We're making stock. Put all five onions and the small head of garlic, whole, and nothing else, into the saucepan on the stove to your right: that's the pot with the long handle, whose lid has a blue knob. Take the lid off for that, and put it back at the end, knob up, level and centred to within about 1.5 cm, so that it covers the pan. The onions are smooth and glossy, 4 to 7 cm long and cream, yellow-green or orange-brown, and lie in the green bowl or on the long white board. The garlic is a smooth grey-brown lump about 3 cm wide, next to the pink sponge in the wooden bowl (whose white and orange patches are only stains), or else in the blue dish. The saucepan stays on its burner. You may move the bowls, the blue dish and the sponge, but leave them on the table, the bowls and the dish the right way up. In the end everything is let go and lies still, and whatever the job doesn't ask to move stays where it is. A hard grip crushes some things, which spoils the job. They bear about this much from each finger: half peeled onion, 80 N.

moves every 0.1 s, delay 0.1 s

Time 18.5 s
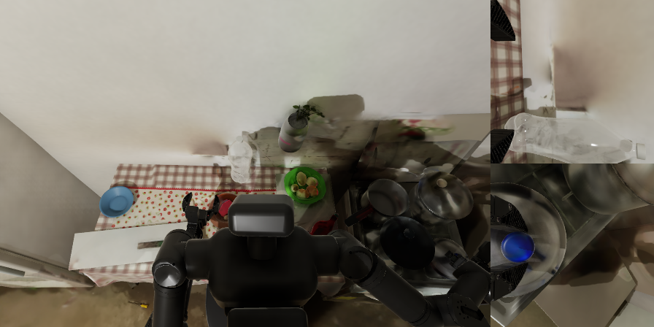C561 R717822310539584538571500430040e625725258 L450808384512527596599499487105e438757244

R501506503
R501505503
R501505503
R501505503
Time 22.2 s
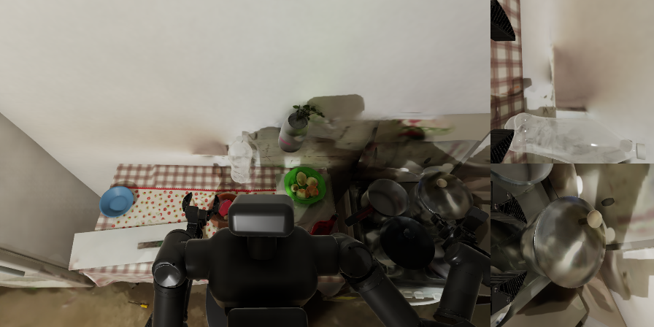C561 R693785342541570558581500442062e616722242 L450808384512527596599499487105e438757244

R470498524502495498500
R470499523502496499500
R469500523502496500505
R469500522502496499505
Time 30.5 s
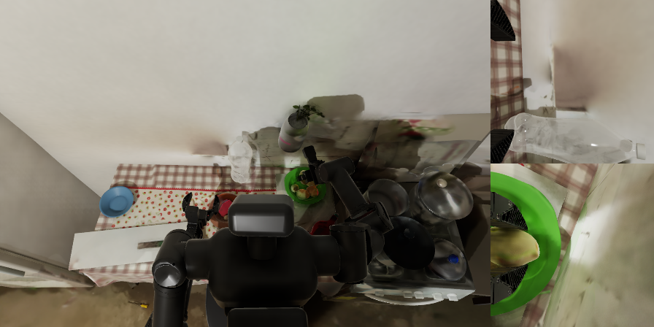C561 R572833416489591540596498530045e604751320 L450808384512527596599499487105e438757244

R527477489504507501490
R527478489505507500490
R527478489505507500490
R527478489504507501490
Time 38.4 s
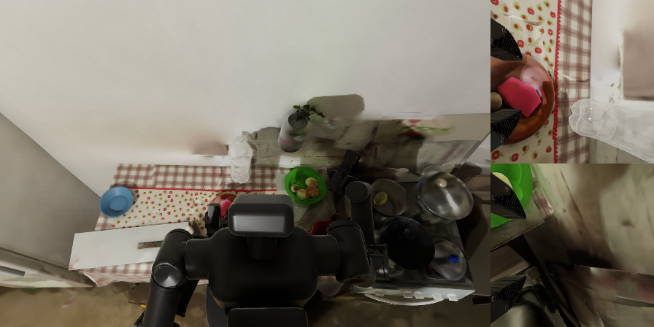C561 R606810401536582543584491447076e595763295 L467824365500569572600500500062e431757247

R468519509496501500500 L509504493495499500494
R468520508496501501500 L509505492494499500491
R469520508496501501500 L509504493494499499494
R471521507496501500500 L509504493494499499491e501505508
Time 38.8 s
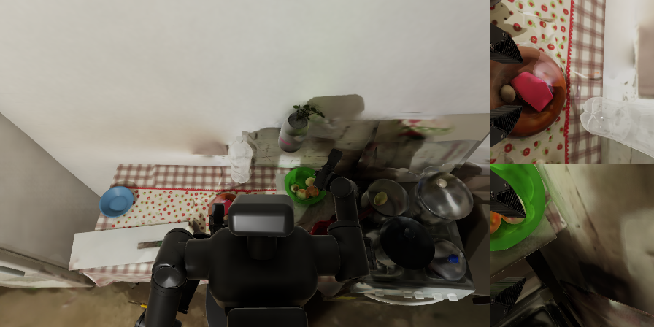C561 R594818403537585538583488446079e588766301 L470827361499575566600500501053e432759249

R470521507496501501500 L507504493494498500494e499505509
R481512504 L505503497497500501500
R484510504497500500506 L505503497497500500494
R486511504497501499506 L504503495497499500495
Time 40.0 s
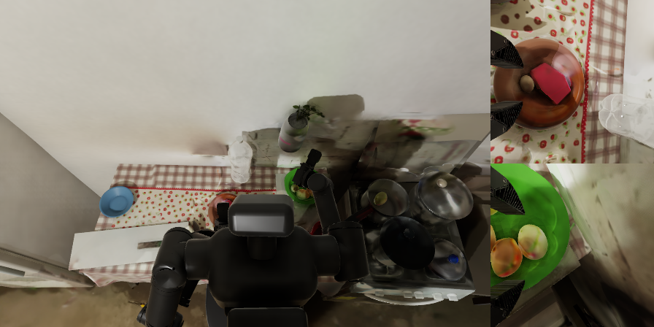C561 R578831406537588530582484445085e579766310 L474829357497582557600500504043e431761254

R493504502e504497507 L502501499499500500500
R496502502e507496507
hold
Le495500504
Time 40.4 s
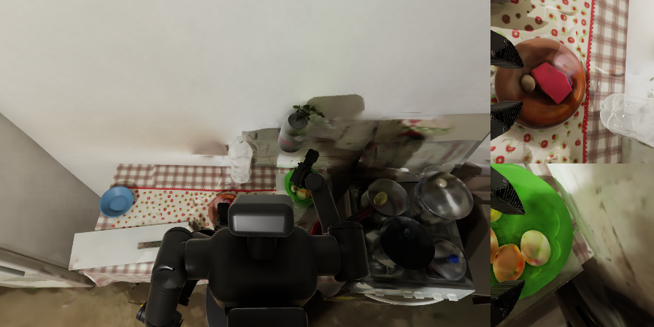C561 R576832407537588529582484445085e580766311 L474829357497583556600500504043e431761255

Le495500504
hold
hold
hold
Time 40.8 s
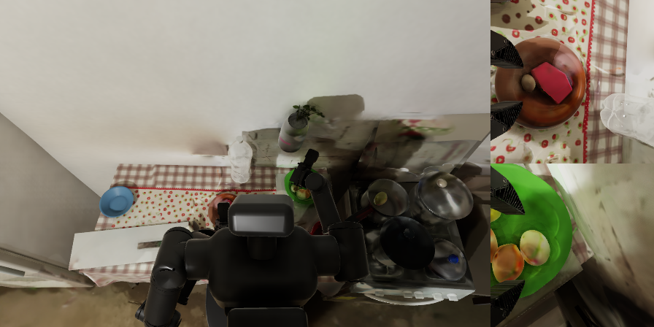C561 R576832407537588529582484445085e580766311 L474829357497583556600500504043e431762255

R503506502499499500500 L501503501501495501500
R505512503 L503506503502490503500
R509517505500498499500 L506512504503487504500
R509520506 L506516506504486504500e521508508
R509519505 L503519508502490503500e508508516
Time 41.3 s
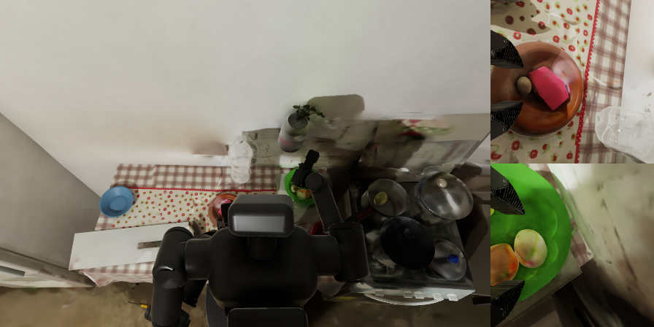C561 R579838409536588530583484447085e581765313 L475833359482579558597505522043e437764256

R507516504 L501518511501496502500
R505512504500499500500e507495507 L498514512
R504508503e508495506 L498510508500498500500
R504506503 L497508506e490504515
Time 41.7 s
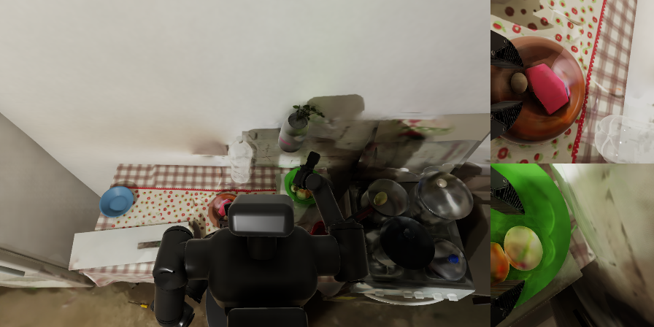C561 R581843410536588530583484447085e583764315 L475839363479579558596507526043e439766261

R502506502 L497507506e485503516
R502505501 L497507505
R502505502 L498507503
R502505502 L498508503
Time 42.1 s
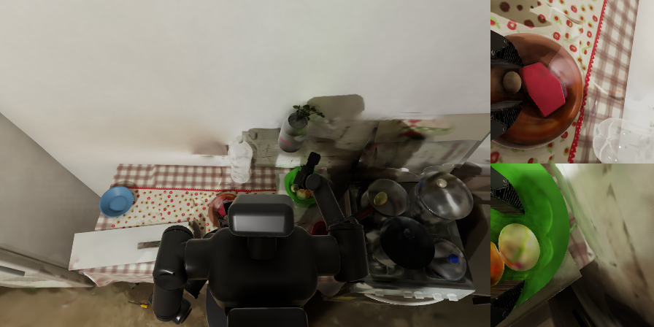C561 R582845411536588530583484447085e583763316 L474841365478578558596506527043e436767265

R502504502 L497508503e491501511
R501503501 L497507502e489501511
R500502501500500500460e504497504 L498505500499501501460
R499501501500500500460e505497503 L499503498499501501460
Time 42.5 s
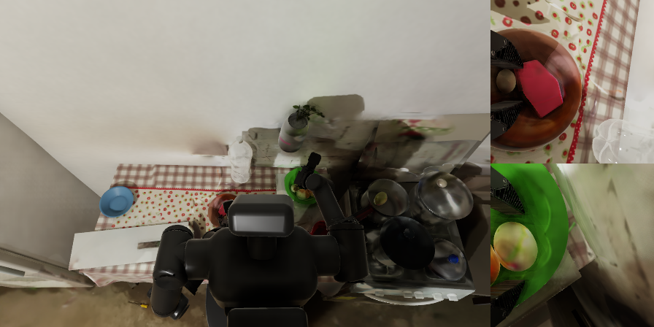C561 R582847411536588530583484447079e584763317 L473843367478578558596506527034e434767268

R501500501500500499460 L499502498500500501467
R500500499499500500460 L498502498500500500471
R500501499499500500460 L498502498499500500471
R500501499500500500460 L499502498499500500471
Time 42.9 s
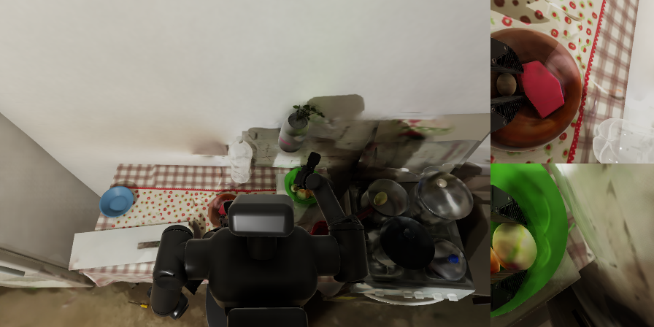C561 R583847412536588529583483447056e584762318 L473843367479578559596506527030e434767268

R500501499500500500460 L499502498
L499502498
L499502498
L499502498
L499501498
L499501498
L499502498
L499502498
L499502498
R499490499 L499496497
R497479498 L500491496
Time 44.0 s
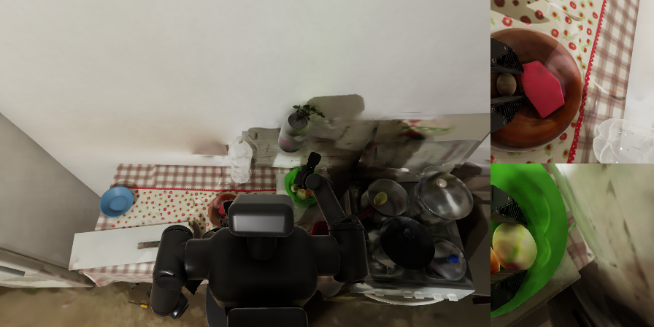C561 R582846410536589528583483448056e585762317 L473843366478579558596507527030e434767268

R502468500503500500490 L503484497
R507464500505500500490 L504479499501501499490
R516466497506500499490 L508479502502504499490e488498505
R520468496507500499490 L512481505502507499490e486499509
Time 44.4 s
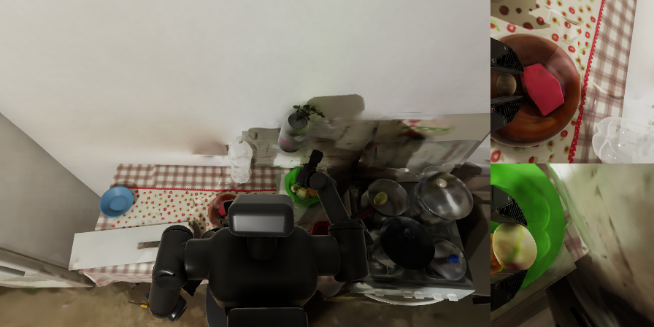C561 R584834409536587532584485447056e590762312 L474837364479579558597507525030e431767268

R523469495507501498490 L517485509502510499490
R523470495507501498490 L518489511503511499490
R522470495508501499490 L518492511503511499490
R524469495508501499490e513498477 L517492510502511499490
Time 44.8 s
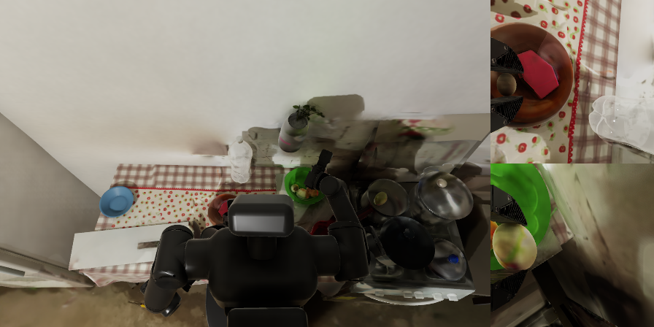C561 R593823406538583540583488446056e597761304 L481834366489578562599506510030e427766272

R523470495507500499490e512497478 L517492511502511499490
R524470495507501499490 L517492511503511498490
R526471494507501499490 L518493511503511498490
R526471493506501499490 L517493511502511499490
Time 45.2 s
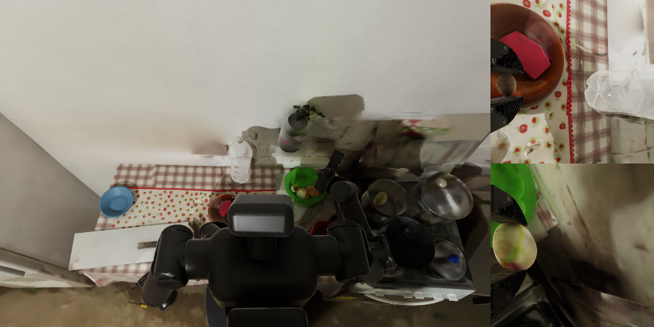C561 R602812403539579547583492445056e603759295 L487833369500577564600505495030e424766277

R528473492505501499490 L517493511502511499490
R528474492505501500490 L516494510502511499490
R530477490503502500490 L516495510502511500490
R531479490502502501490e511491485 L516496510502511500490
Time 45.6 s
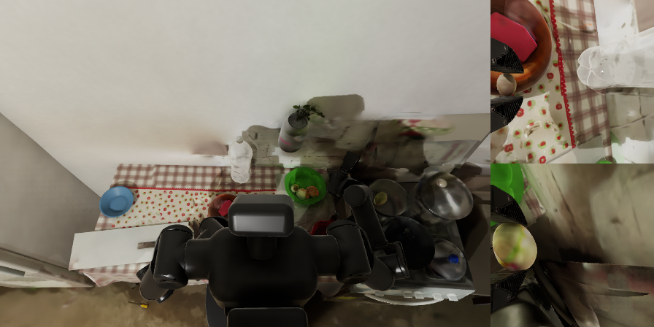C561 R612804399539578550582494444056e610755288 L493832372510576564598504479030e422766282

R533481490501502501490e510491487 L516497510502511499490
R534482489501503502490 L515498510502511500490
R535485489499503502490 L514498510502511500490
R536488488498503502490 L515498510501511500490
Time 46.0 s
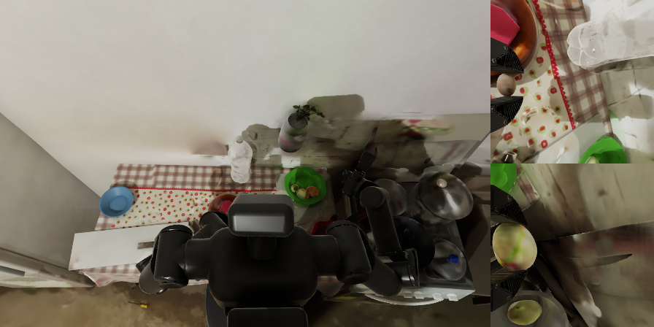C561 R624799394537580548581497442056e615750284 L500832375521575563593504464030e421765289

R537492488497504503490 L513500510501511501490
R536494487496504504490 L514500511501511500490
R535497486495504505490 L513502510501511501490
R535499484494505505490 L513502510501511501490
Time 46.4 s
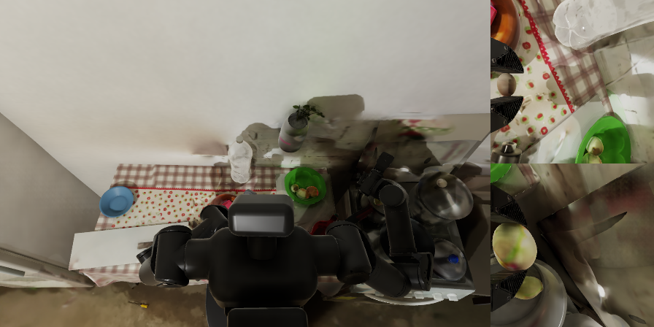C561 R635798389534584541579497439056e619745283 L504833377529575559587505451030e420765295

R532505482493507507490 L513503509500511501490
R529509481493508508490 L512504509500511501490
R522515480492508509490 L512505510500511501490
R516519480491509510490e510486506 L512505509500511501490
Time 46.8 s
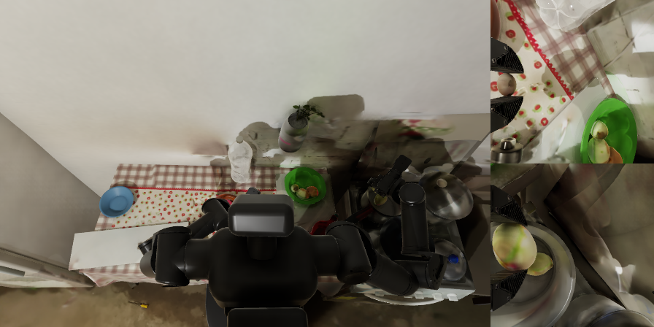C561 R647802380526593527573499432056e624740284 L509837380537577552577505437030e420763304

R509524481491509510490e509488507 L513505510501511501490
R505527481491510509490 L514505509501511501490
R501529482492509510490 L514507509500511501490
R501528486493508509490 L513508509500510501490
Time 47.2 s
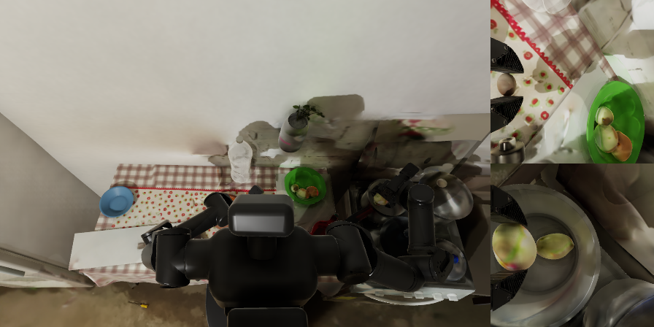C561 R648812372516598513565500424056e626737287 L513840382543578546568506427030e421762311

R502516493496505505490 L509504507501506501490
R500514499499503502490e503496504 L507505505501504500490
R500515501500502501490e502497504 L507507503500503499490
R501518497 L505508503500503500490
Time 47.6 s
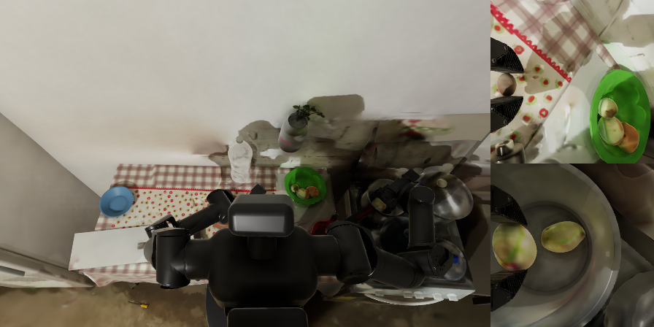C561 R648822368509599506560500420056e626737290 L515845384545579542561507421030e424761315

R501513500 L506504503
R500509503 L505502503
R501508504 L504502502
R500507504 L504502501
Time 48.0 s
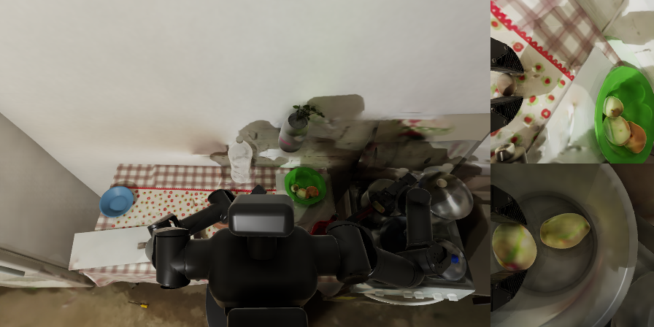C561 R649826367509599506560499420056e626738291 L516847385545579541560507420030e425761316

R500506503 L504501501
R500505504 L505500501
R501506504 L504501501
R501505504 L504501500
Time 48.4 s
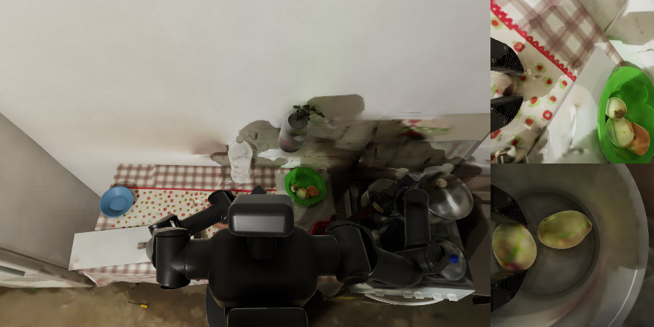C561 R649830367509599506560499420056e625738292 L516849385545579541560507420030e426761316

R500502503500501501514 L504499500501501499526
R500500504501501501513 L504499500501501499526
R501498505501500500512 L503499499500501499523
R502498502500500499505 L503498499500500499510
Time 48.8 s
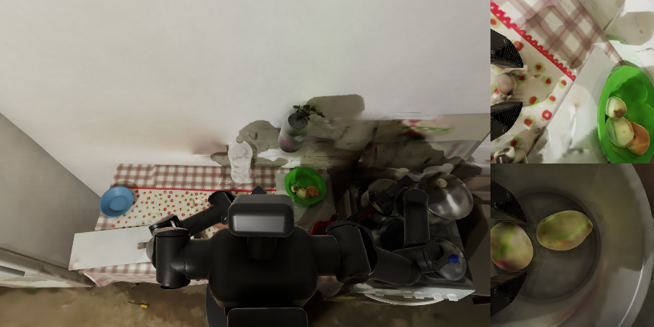C561 R648831368508600506559500419067e625739293 L516849385546579541560507420052e426761316

R502498502 L503498500
R502499502 L503498500
R501499503 L503497500
R500499502 L502498500
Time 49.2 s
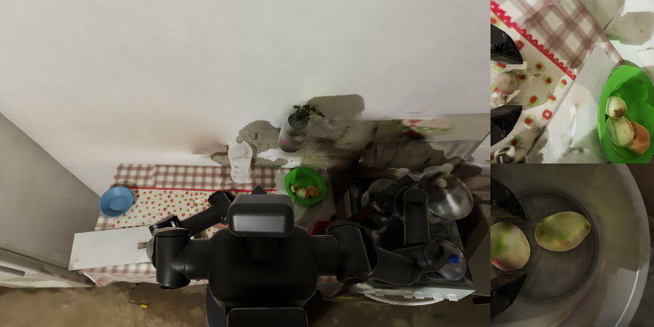C561 R649831368508600505559499419068e625739293 L516849385546579541560507420054e426761316

L501499500
L500499500
L500500501
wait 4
R500489500 L499497499
R500478500501499500500 L497494497
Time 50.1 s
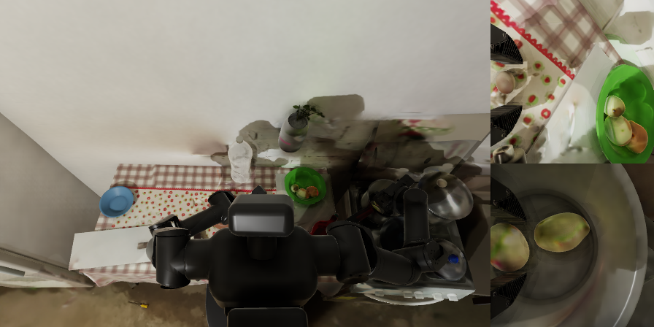C561 R648829368508600505559499419068e625738292 L517848385547578541560507420054e425761316

R502468502503496497500 L494491496
R501465502504494495500 L493491494
R500464503506492493500 L493490494
R501465504507491492500 L493489493
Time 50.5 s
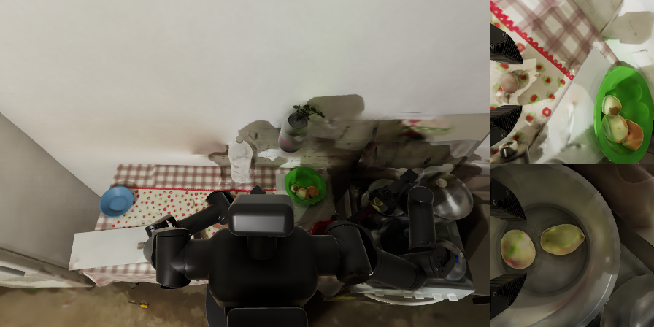C561 R648816370513598512565501424068e627736286 L515845383547578541560507420054e422760315

R496466505507490492500 L491489494
R490467506508489492500 L491489494
R481473508508489493500 L489490495500499500500
R474479510507489494500 L488490496500498499500
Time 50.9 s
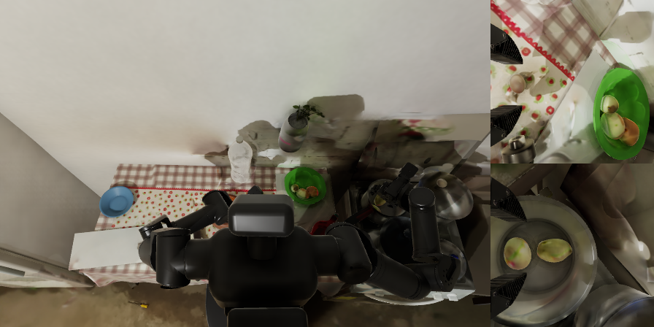C561 R645803373522594526575501434068e627735279 L511840381547578542560507420054e417759313

R468487511506489495500 L487492497500497499500
R466492511505490496500 L486493498500497499500
R464497510505491497500 L487493498500497498500
R464499510504491497500 L486493500500497498500
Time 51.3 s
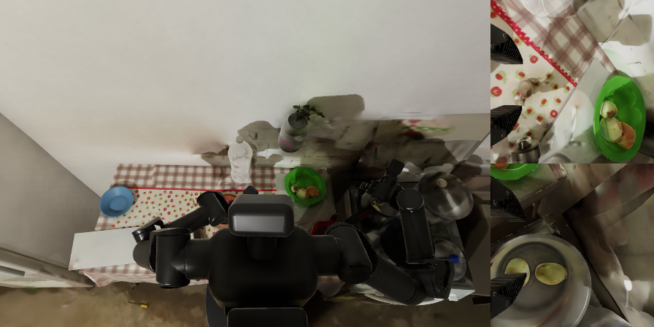C561 R632798377524590536584500445068e624738276 L506837381547577544563505423054e413758310

R462503509503491499495e498503500 L486494500500497498500
R463505509502491499495e499502502 L485493501501496499500
R464508506501490499494 L485494500500497499500
R463509505501490499500 L486494499500498498500
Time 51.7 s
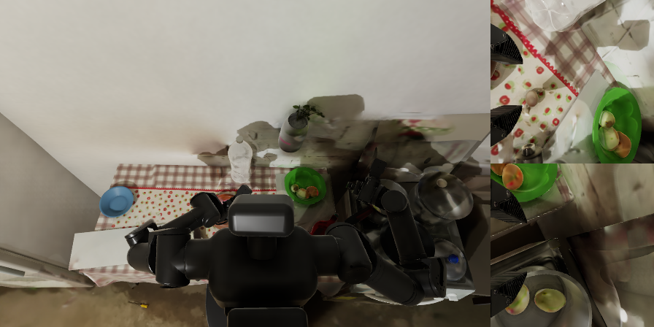C561 R620800380521589541589500455064e623739276 L501835381546576546567505426054e409756308

R463512503501490500500 L485495501500498498500
R463514502500490500500 L486496500500498499500
R465515501499490500500 L486495500501498499500
R464516500498489501500 L486495500
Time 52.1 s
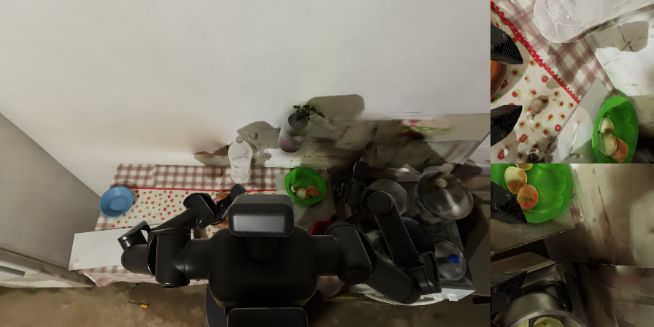C561 R604805382516588545595499469062e621742278 L495832381547574548569503428054e404753305

R465517499498489501495 L484497500500499499500
R466517499498490500495 L485496501
R466516499498490500495 L485496500500499499500
R464515499498490501500 L486495500e492495491
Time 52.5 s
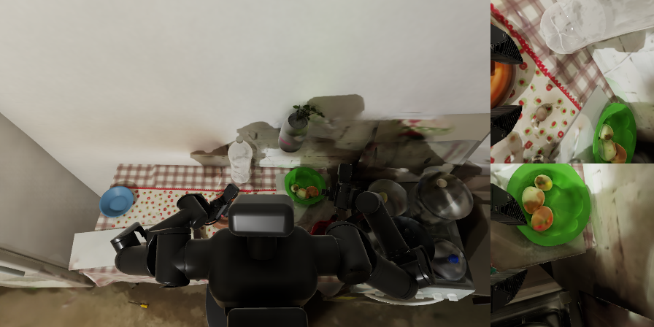C561 R591812381509589544598499483057e620745282 L489830382547574549570503429054e400750303

R465514499498490501500 L485496500500499499500e492495491
R464514499498490500500 L484497501
R465513499498490500500 L484497501
R464513499498490501500 L485496500500499499500
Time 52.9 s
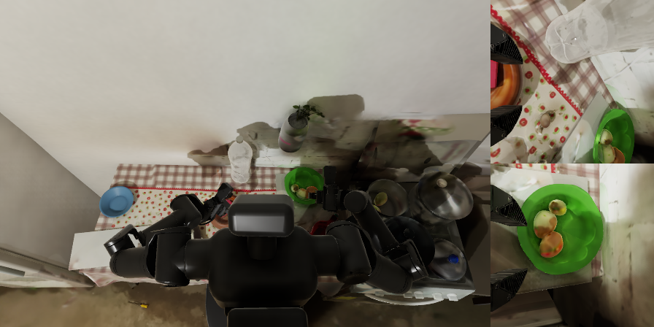C561 R579816381503590543600499495056e617748286 L484829382547573549571502429054e397748300

R465512500498490500500 L486496500
R464512500498490500500 L485497500
R464511500498490500495 L485496501501500499500
R464511500498490500495 L485497501
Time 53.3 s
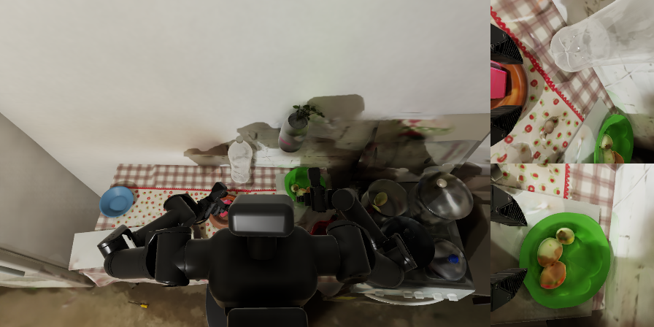C561 R565821381498591541600499508056e612752292 L478827383548572550571501430054e393744299

R463511500499490500495 L484498500
R463510500499489500500 L483498501500500500500
R463510499498489500500 L484497501
R464510500498490500500 L484498500500499499500
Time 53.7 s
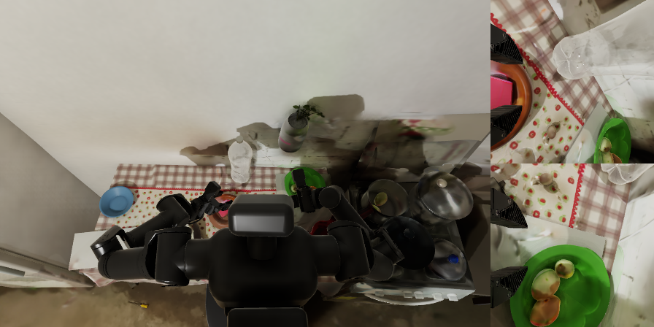C561 R549826380492592538597499524051e605757300 L472826383549571550571501430054e389740297

R464510500498490500500 L484498501
R464510499498490500500 L483499500
R464509500499490500500 L483498501
R465509500499490500500 L484498501501500499500
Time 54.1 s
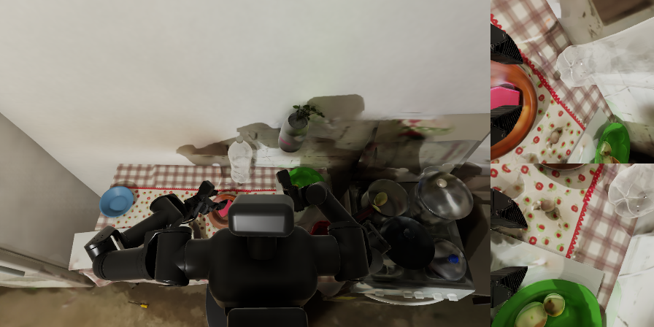C561 R535830380487593534593499537051e598760306 L466824384549570551571500430054e387737296

R478506500499494500500 L489500500
R482505500499495499500 L490501499
R482506499499495499500 L492499500
R478505499499494500500e493498516 L491499501
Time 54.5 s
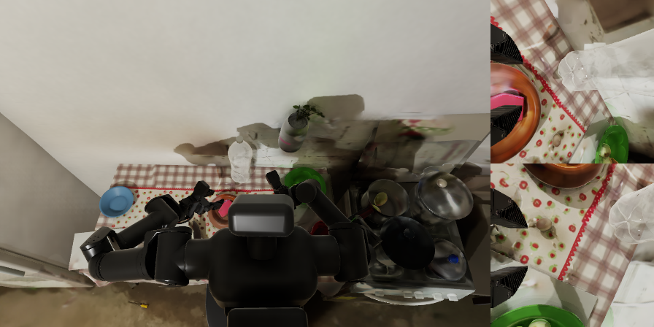C561 R525832380484593532589500545051e593761311 L463824384550569552571500430054e385734295

R486504500499496500500e498496514 L494500500
R491503501499497499500 L494501499
R492503500499497499500 L495500499
R490503499499497500500 L495500499
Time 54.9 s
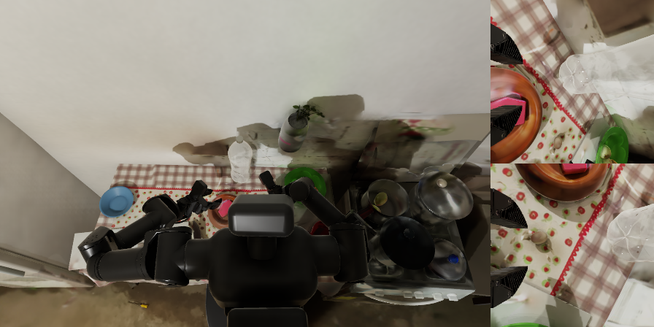C561 R521833380483594530587500549051e591760315 L461823384550569552571500430054e385733295

R492503499 L496500500
R493503499500498500500 L497500500
R493503499500497500500e500496508 L496501500
R493502500e500496510 L496500499
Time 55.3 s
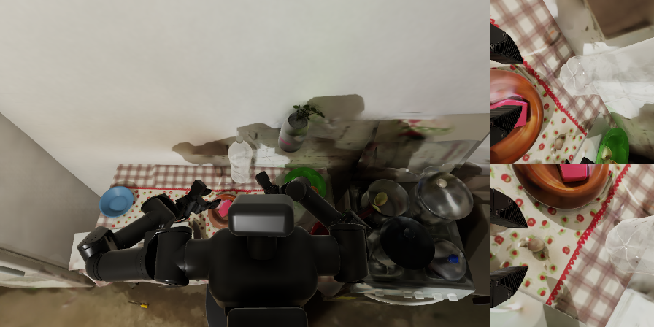C561 R517834380482594529585501552051e589760317 L460823385550569552571500430054e384732295

R498502501 L497501499
hold
hold
hold
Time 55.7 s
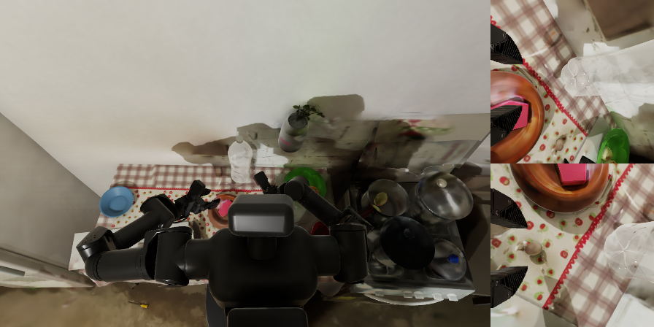C561 R516834380482594529585500553051e589760319 L459823384550570552572500430054e384732295

hold
R500509503
R499518506
R497523506
R496521505
R497517504
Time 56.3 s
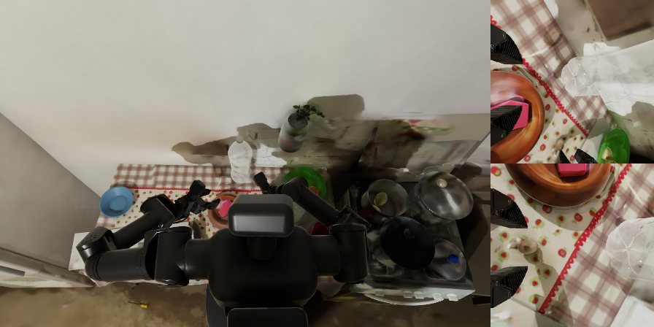C561 R515842383482594529585500553051e588760320 L459823384550570552572500430054e384732295

R498512503
R498510502
R498508502
R498508502
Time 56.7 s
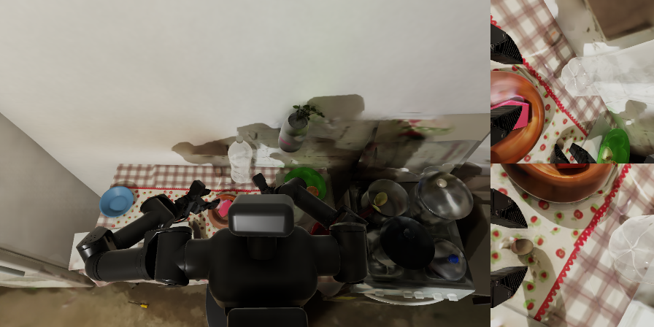C561 R515846384482594529585500553051e586760321 L459823384550570552572500430054e384732295

R498507502
R498507501
R498507502
R498506501
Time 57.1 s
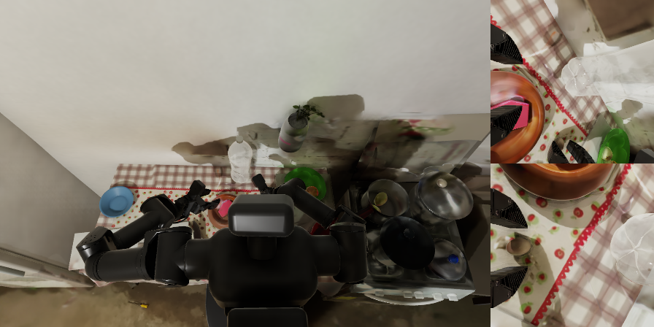C561 R514849385482594529585500553051e585760322 L459823384550570552572500430054e384732295

R499503500500501500460
R499501500500501500460
R499501499500500500460
R500501497499500500476
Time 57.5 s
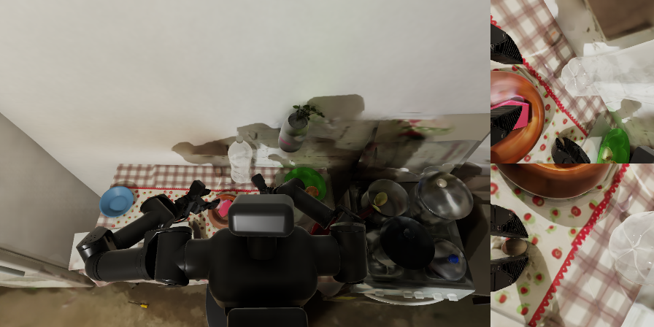C561 R514850385482594530585500552023e584760322 L459823384550570552572500430054e384732295

R500501497499500500478
R501501498500500499478
R500501499500500499478
R500501498
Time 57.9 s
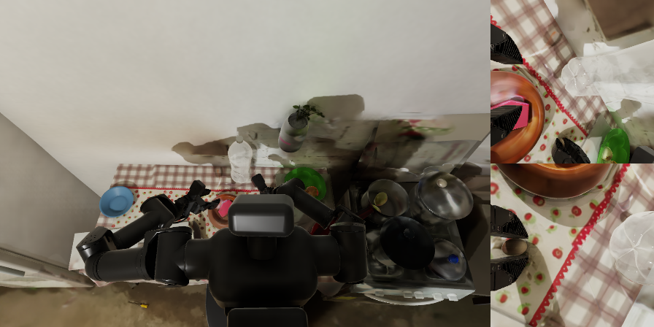C561 R514850385483594530585499552023e584760322 L459823384550570552572500430054e384732295

R500501498
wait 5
R501490498
R502479497
R508470502502503501490
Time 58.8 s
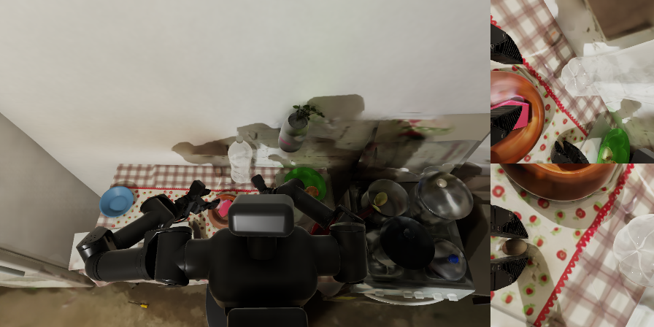C561 R514847383483595528585500552023e586760321 L459823384550570552572500430054e384732295

R515468504503506501490
R525474503504510501490
R529479504505512502490
R533483502505513501490
